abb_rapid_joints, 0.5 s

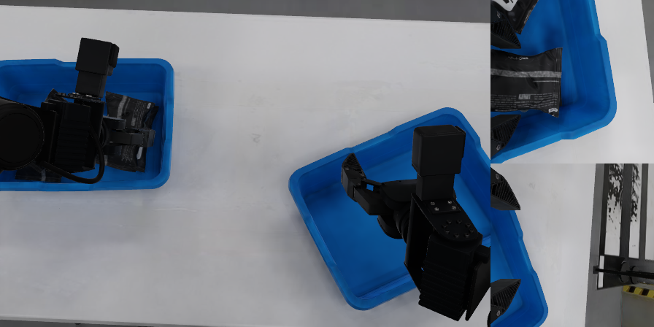R joints 0 -49 23 -129 -70 38 -46, 457 -193 184, 77 10 -63, 13 -99 -1, 83. L joints -40 37 -50 -80 81 50 36, 543 212 53, 46 -7 -89, -15 -99 0, 81. Camera 134 -16 908, 39 2 -92, 5 -100 0
T_ROB_R: MoveAbsJ [0.4,-48.8,23.2,-129.2,-69.8,37.7,-46.2], vmax, fine, tool0;
T_ROB_R: g_MoveTo 83.1;
T_ROB_L: MoveAbsJ [-39.6,36.8,-50.0,-80.2,80.8,50.4,35.7], vmax, fine, tool0;
T_ROB_L: g_MoveTo 81.1;

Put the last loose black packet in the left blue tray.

T_ROB_R: g_MoveTo 83.2;
T_ROB_L: MoveAbsJ [-35.5,46.7,-43.5,-96.9,91.2,53.0,44.5], vmax, fine, tool0;
T_ROB_L: g_MoveTo 81.5;
